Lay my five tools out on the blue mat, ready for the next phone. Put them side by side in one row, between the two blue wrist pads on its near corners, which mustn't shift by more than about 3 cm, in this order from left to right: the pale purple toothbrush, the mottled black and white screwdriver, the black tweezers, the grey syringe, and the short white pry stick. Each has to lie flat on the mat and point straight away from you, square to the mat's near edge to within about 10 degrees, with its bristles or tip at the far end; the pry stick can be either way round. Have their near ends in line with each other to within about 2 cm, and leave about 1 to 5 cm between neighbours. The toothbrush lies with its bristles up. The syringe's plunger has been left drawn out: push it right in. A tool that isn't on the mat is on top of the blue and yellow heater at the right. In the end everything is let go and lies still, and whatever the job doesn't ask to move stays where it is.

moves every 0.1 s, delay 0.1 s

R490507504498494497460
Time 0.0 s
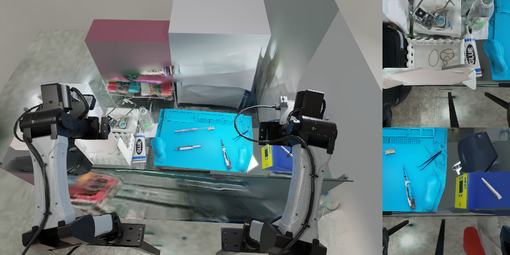C558 R571656341503588548600500494098 L424657348501588548600499498098

R480515507496489493460
R472520511494484490466
R471521512494483488484
R481515510496488489493
R481517511495488489500
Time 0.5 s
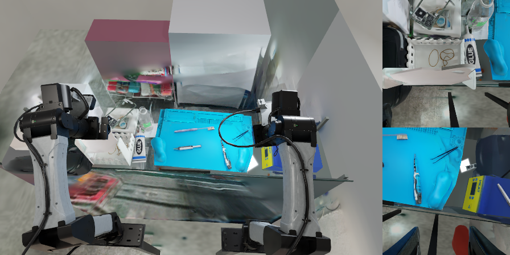C558 R560663344500590543599494513044 L424657348501588548600499498098

R477518513495487489500
R479517512495488490500
R478519512495488490500
R475518514495487490500
R476517513496487491500
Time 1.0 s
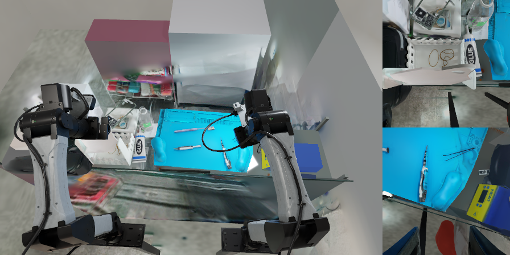C558 R550670347503593537594484531044 L424657348501588548600499498098

R475518514496487491500
R472517514496486491500
R474516513496487492500
R473516515496486492500
R471514517497485492500
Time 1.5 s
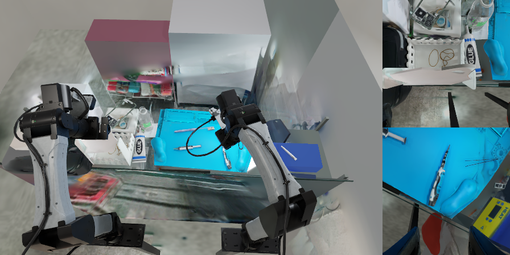C558 R538679350506596529585480549044 L424657348501588548600499498098

R472510518498486493500
R470510519499485494500
R468509520499484494500
R470508518499485495500
R469511518498484495500
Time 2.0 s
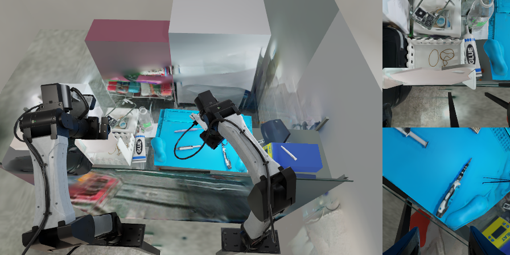C558 R525687354509597522571478567044 L424657348501588548600499498098

R468512518498482494500
R472510517498484495500
R471513516497483495500
R470514516496481495500
R473512513497484495500
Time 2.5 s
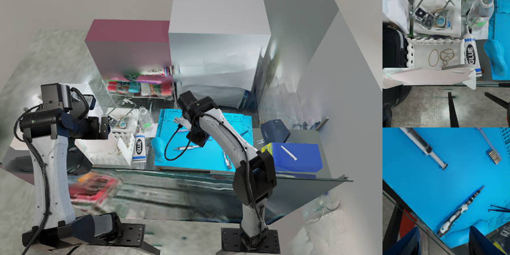C558 R514694360511598518555479581044 L424657348501588548600499498098

R472516513495482495500
R470517514495480495500
R476513513497483497500
R476517510495481497500
R474518511494479497500
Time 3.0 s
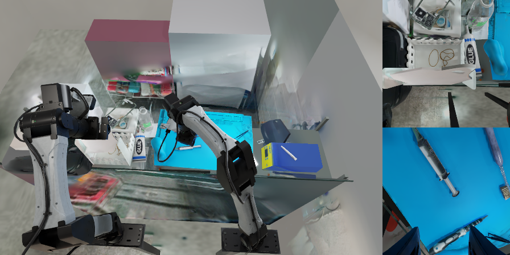C558 R504703363514598512536483592044 L424657348501588548600499498098

R471524512492476497500
R473528509491475497500
R481520506493480499500
R485515504494481500500
R487513504495482500500
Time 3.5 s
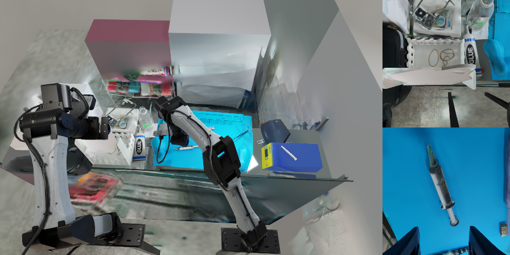C558 R497712366517598506511492599044 L424657348501588548600499498098

R487515503494483500500
R488514501495486500500
R490512501496490501500
R491509501498492501500
R491509502499494502500
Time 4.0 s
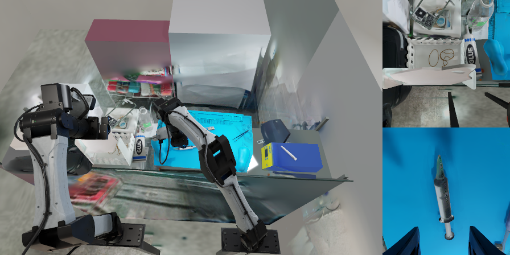C558 R495717367519598502496498600044 L424657348501588548600499498098

R492510501499494501500
R492513500498495501500
R494516498497495500500
R494516497497495500500
R495514496496496500500
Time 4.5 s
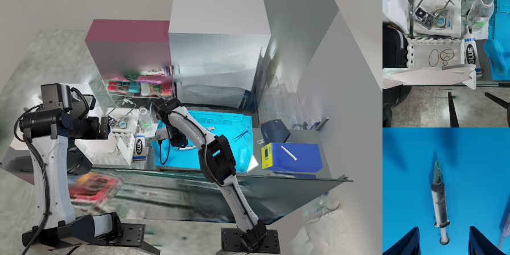C558 R494718368517598504492498600044 L424657348501588548600499498098

R495511496497497500500
R495509497497498500500
R495508497498498500500
R494508498
R496506498
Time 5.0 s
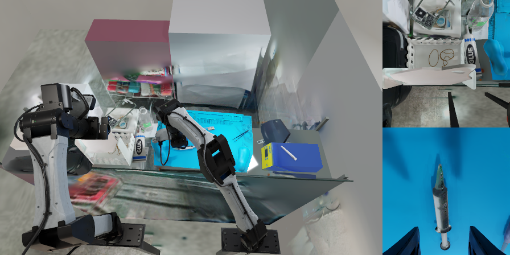C558 R494720367518598502491500600044 L424657348501588548600499498098

R497503499
R499502500
hold
hold
hold
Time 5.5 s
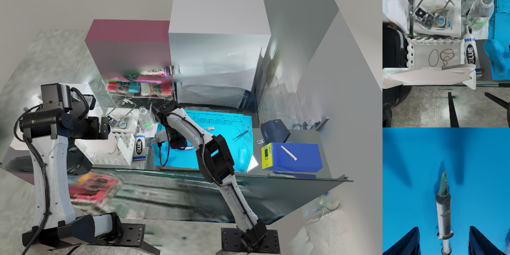C558 R493722367518598501489501599044 L424657348501588548600499498098

hold
R500507500
R501514500
R503517498
R504513497
R503510498
R503507498
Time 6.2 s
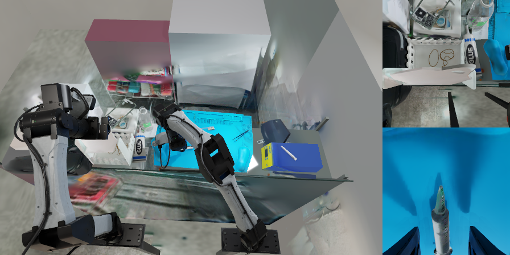C558 R493727367517599502489500599044 L424657348501588548600499498098

R503506498
R502506499
R502507499
R502508499
R503507498
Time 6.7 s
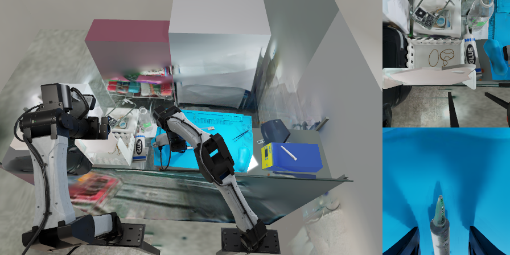C558 R493730367517599502489500599044 L424657348501588548600499498098

R503505498
R503503498
R503503498
R503503498
R503503498
R503503498
R503503498
R503503498
R503503498
R503503498
R503503498
R503503498
R503503498499500499460
R503503498499500499460
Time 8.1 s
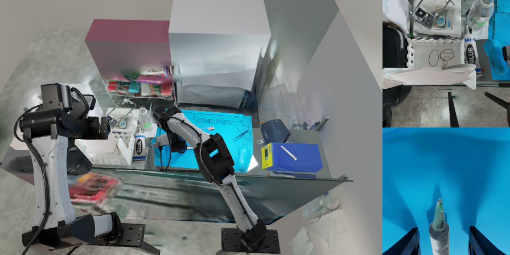C558 R493730367517599502489500599032 L424657348501588548600499498098

R502501500499500499480
R501500501500500499487
R501500501500500500487
R501500501500500500487
R497488507502500501490 L511499498501506503460
R494476512505500503490 L521497495501513505460
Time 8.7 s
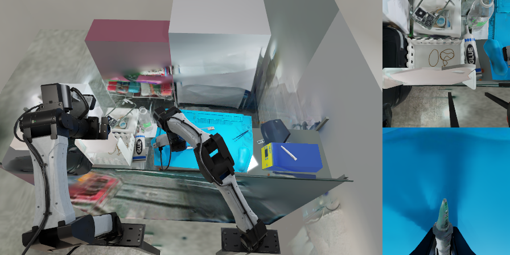C558 R493730367517599502489500599014 L424657348501588548600500498087

R496467510504502504490 L530498492502518508460
R498458508504504505490 L533499490503521509460
R511459503501508507490 L532502488503520510460
R521460501500512509490 L529504490504519510473
R524461501501513509490 L521503493503514508489
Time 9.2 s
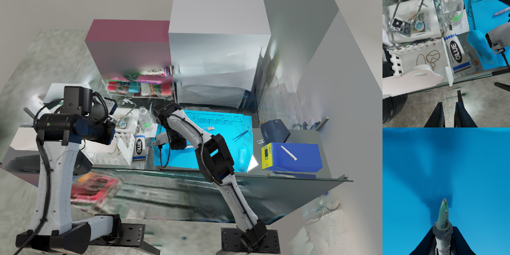C558 R494725366517599497491504599014 L437658346506588547596508472005

R530461499502513509490 L519505494503513507500
R532465495501513509490 L521506494504513507500
R531470494500512508490 L522507493504513507500
R519474500504532505490 L525510492504515508500
R506478503508552501490 L529514492505517509500
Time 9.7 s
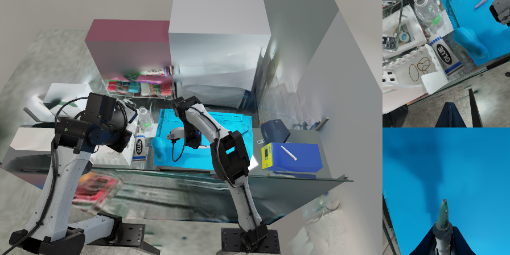C558 R509719363510599488508511599014 L448661344508587548587518453000

R499480504509568499490 L532518491505519510500
R497479504510576498490 L532520491505519510500
R498479505510559499490 L520513494504512508500
R498479505510560498490 L519514494504512508500
R498478505510564497490 L523516495505514508500
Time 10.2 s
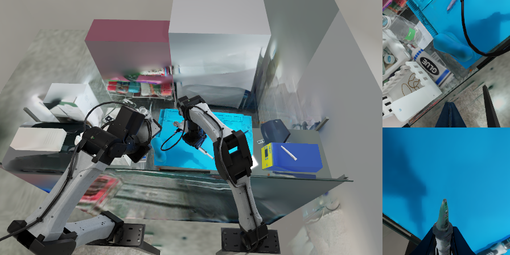C558 R510719363509599487571503570014 L462669341511587548570528434000

R498477505509555498490 L519515494504512506500
R498477506510558498490 L520517494504512507500
R498478507510563498490 L524520495505514507500
R498477507510555498490 L521518495504512507500
R513477504507541501490 L521521494503512508500
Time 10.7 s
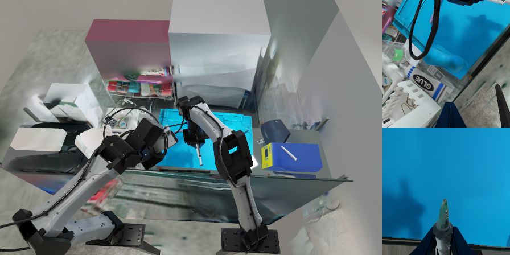C558 R510719363508599487599493509014 L472677339513585550553537424000

R527476502505529504490 L525524495504514508500
R529475501504520505490 L521523495504512508500
R528477504505516506490 L521525495503513509500
R522482503504513506490 L524526495504514509500
R516484501503510505490 L521524495504513508500
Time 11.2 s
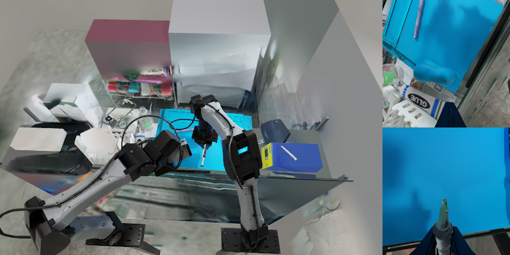C558 R519718361503599483597493478014 L483686338515584551535544417000

R513485503503509505490 L521526494504513509500
R511485504504508505490 L523527495505514509500
R509484505505507504490 L521525495504513508500
R506485506506507503490 L519528494504513509500
R503486507506506503490 L523528494505515509500
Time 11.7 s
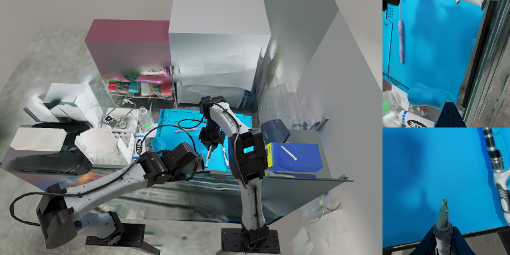C558 R525720360498598479595495470014 L493696336517584552515550415000

R502485506506505502490 L520525494504513509500
R503485507506505502490 L519529493504514510500
R503486507506505502490 L523529494505515509500
R503485507506505502490 L519526494504513508500
R503485507505504502490 L518529493504514510500
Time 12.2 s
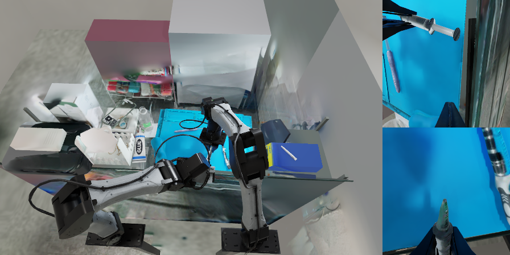C558 R525722360496598478595497468014 L504707334520583553495554416000

R503484507506504501490 L520527494505514509500
R502484507506504501490 L516524494504512508500
R502484507506504501490 L512522494504511508500
R502483508506504501490 L512518496504509507500
R502483508506503501490 L510517496503508506500
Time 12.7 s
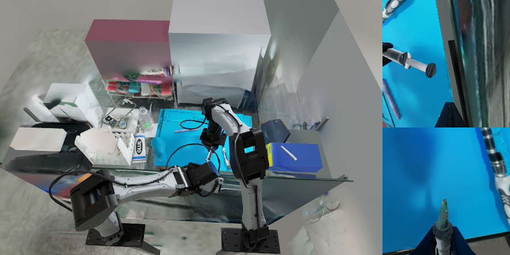C558 R525723359496597478594497467014 L511716333521582553477557421000

R502483508506503501490 L508512502502505504500
R502484507505503501490 L507506507502503502500
R501488506504502501490 L506504510
R500493505503501501490 L507501510
R499497504 L508497512
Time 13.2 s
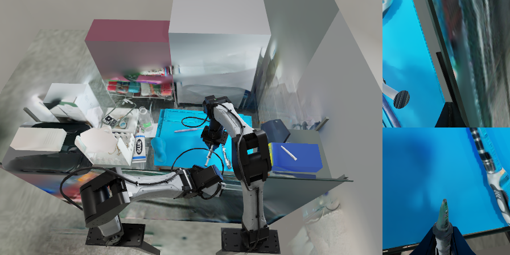C558 R526719360494598482593499464014 L513722333519583552468556423000

R499498503 L510495513
R499498503 L512493514501500497500
R499498502 L512493513501500497500
R499498502 L511494510500500497500
L510494507500500496500
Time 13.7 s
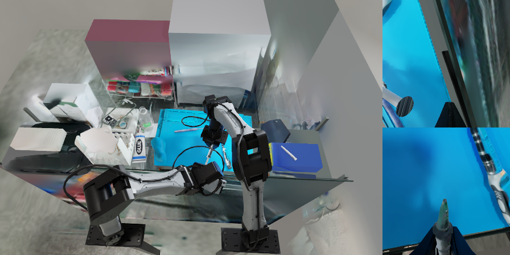C558 R526719361494598483593500464014 L514722336518583553467556424000

L509494505500500496500
L509494505500500497500
L508495504
L508495504500500497500
L506496503
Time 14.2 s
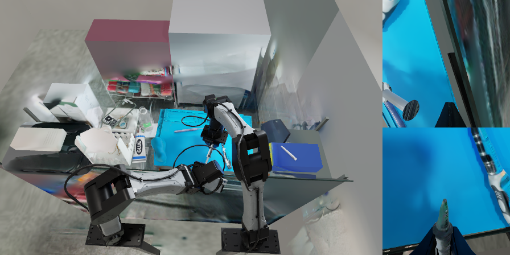C558 R525719361494598483593500464014 L515721337519582554468557424000

L504498502
L503499501
hold
hold
hold
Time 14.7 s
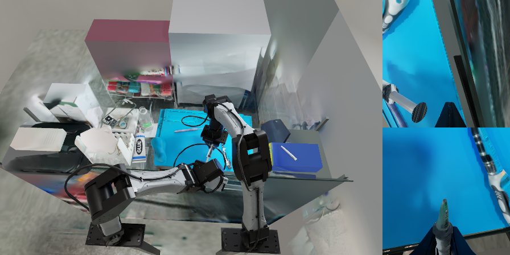C558 R525719361494598483593500464014 L516721338520582554469557424000

hold
L503499507
L506499514
L507499518
L508499518
L509499518
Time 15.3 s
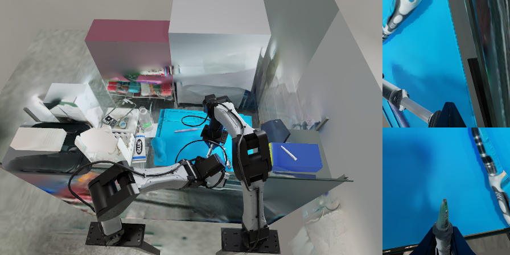C558 R525719362493599484593501464014 L518721342520582553470557424000

R501501498 L509496521
R500502497 L508495522
R500502497 L508494523
R500502497 L508494523
R500502497 L507493524
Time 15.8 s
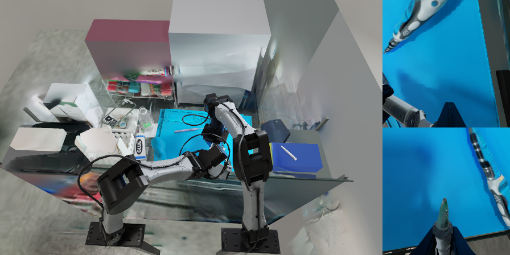C558 R526718363493599485593501463014 L521722349521583552469556423000

R500502497 L505494517
R499501496 L502492513503499499500
R497501495 L500490512504498499500
R496501495 L499490511504497499500
R496501495 L493490498504497499500
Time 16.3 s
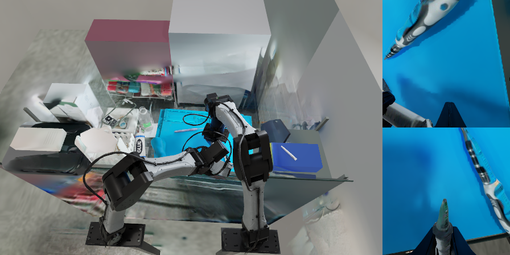C558 R527719364494599486593500463014 L523723351521584549467554422000

R496501495 L487490484504497499500
R497501495 L487491484504497499500
R497504499499495500490 L476488488504497499500
R501507503501491499490 L470488491503498499500
R503508504501490498490 L468489490
R506510505502487497490 L477494492
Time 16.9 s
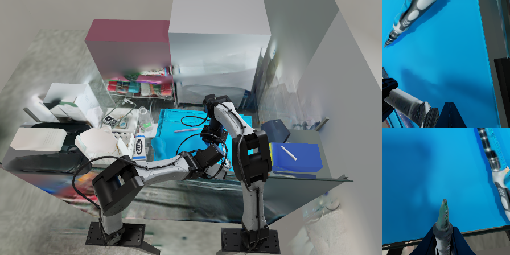C558 R525718361492598482594502467014 L518720348522582552469557423000

R507513505502485497490 L485500494
R507515505501482496490 L489503493
R508518505501481496490 L489503493
R509523506501486496490 L489503493
R510525506501491495490 L489503493
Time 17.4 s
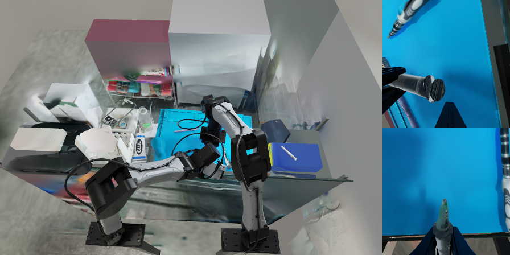C558 R523719360492598482599505484014 L515718348522582553470557424000

R511525504500495494490 L492501495
R512524504500497494490 L496499497
R511523504500497494490 L498499498
R511520505500498494490 L499501498
R511520504500498494490 L499501498
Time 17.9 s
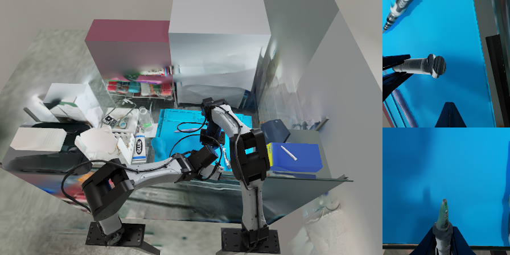C558 R523723360493598482599505488014 L513718347521582553470557424000

R511520505501499494490
R511519504500499494490
R511518504500499494490
R511517504500499494490
R511516504500499494490
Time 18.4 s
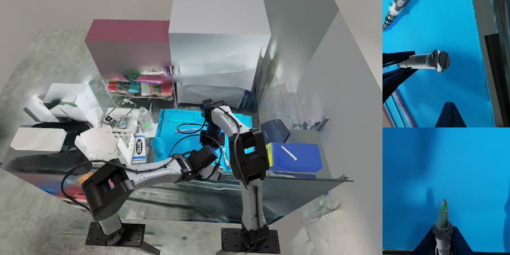C558 R523725360493598482599505489014 L513719347521582553470557424000

R511515504500499494490
R511515505501499494490
R511514505501499494490
R511514504501499494490
R509511502500499495490
R507507502500499497490
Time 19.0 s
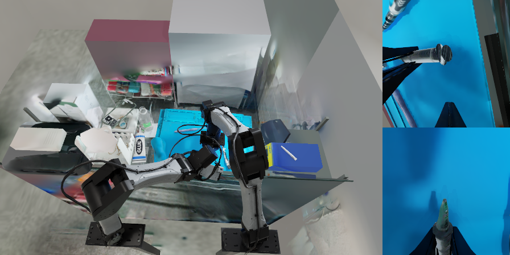C558 R525728361496598482599502489014 L513719347521582553470557424000

R504503503
R502501502
hold
hold
hold
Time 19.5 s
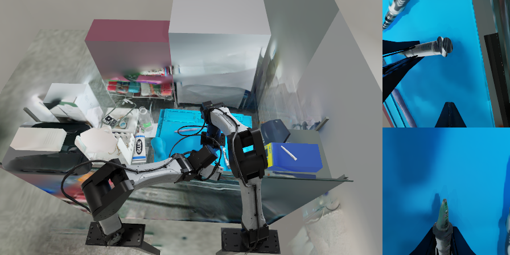C558 R526729361498598482600500491014 L513719347521582553470557424000

hold
R500499500500500500521
R500499500500500500521
R500499500500500500516
hold
hold
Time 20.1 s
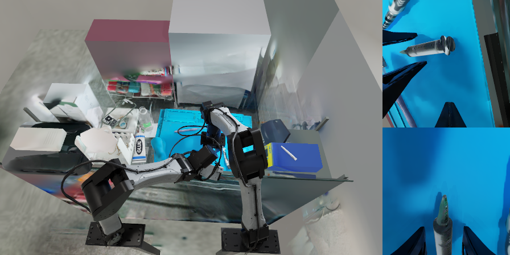C558 R526729361498598482600500491034 L513719347521582553470557424000

hold
R498488507503500501500
R496477515506500502500
R496469514506500505500
R497466510506501507500
R500469504506501513500
R502467505508502518500
R503468504509502522500
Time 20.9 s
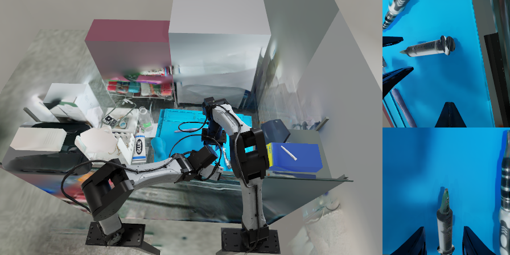C558 R526724363493599484599506490034 L513719347521582553470557424000

R502472503508501524500
R501475505508500525500 L496500512495497499540
R501474508509500525500 L491499525490494498540
R500473510510499524500 L492495537488492495525
R499472510510499523500 L498493543487492493500
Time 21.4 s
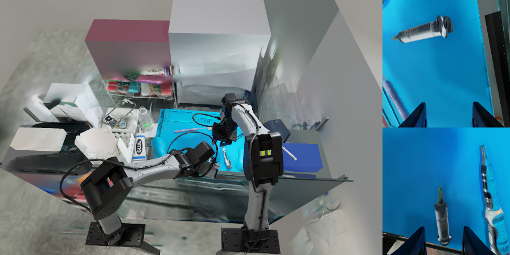C558 R531718366467594492594532486034 L508718351517585550473552419040

R497474509509499520500 L501500534487495494500
R497474508509499520500 L500503534486496494500
R498474509510499520500 L499502536486496494500
R499474509510499519500 L500501536487496494500
R499474509509500519500 L500501537487495494500
